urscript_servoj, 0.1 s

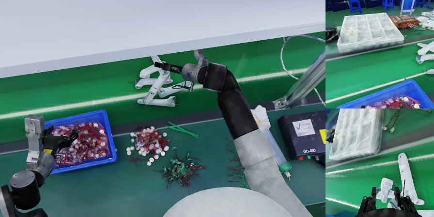R joints 46 4 -17 -54 68 48 -18, 671 -25 113, 60 53 -60, 4 -77 -64, 36. L joints 5 24 -19 -116 -7 57 -36, 467 332 147, 79 -21 -57, -25 -97 1, 69. Camera 117 62 1073, 37 -6 -93, -16 -99 0
servoj([0.8075, 0.0764, -0.2992, -0.9371, 1.1853, 0.8382, -0.3192]) # right
rq_move(121) # right
servoj([0.0851, 0.4252, -0.3233, -2.0201, -0.1170, 0.9899, -0.6276]) # left
rq_move(0) # left

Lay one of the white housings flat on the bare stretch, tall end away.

servoj([0.8062, 0.0732, -0.2928, -0.9378, 1.1889, 0.8388, -0.3337]) # right
rq_move(255) # right
